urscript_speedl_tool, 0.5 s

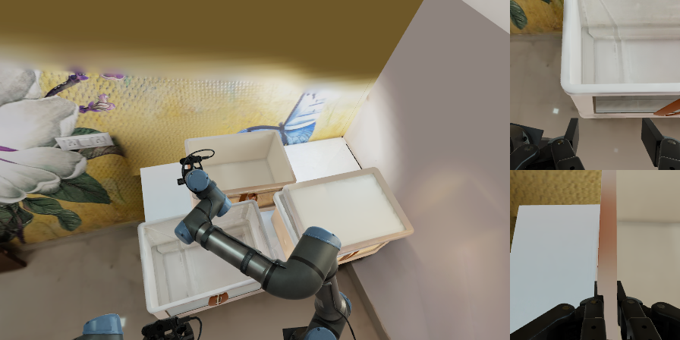R -143 1067 677, -18 82 54, 95 0 31, 12. L -131 967 90, -16 84 52, 96 0 30, 58. Camera 1342, 11 81 57, 99 -13 0

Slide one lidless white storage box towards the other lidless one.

speedl(in_tool([-0.005, -0.054, -0.003, 0.00, 0.00, 0.00]), a=5) # right
rq_move(255) # right
speedl(in_tool([0.000, 0.000, 0.000, 0.00, 0.00, 0.00]), a=5) # left
rq_move(87) # left
